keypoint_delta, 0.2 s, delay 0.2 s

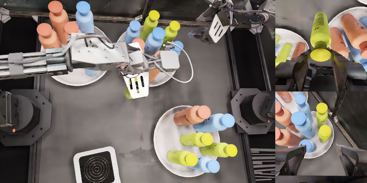R 297 588 377, -48 83 29, 52 0 85, 65. L 110 603 191, 35 94 7, -18 0 98, 35. Camera 846, 17 96 24, 99 -17 0

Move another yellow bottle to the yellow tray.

R500500500498500496503500504 L553505456506501455488501523
